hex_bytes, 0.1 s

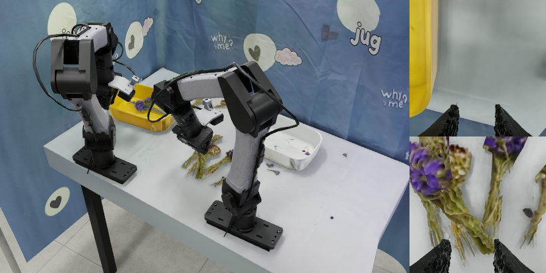R -14 837 951, 26 93 24, 71 -2 -70, 35. L -305 811 1131, -5 100 2, -30 1 -95, 30. Camera 927, 0 64 77, 100 0 0

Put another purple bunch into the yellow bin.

7F88148207F780180F9F380480A7FD7F47FF802AE2
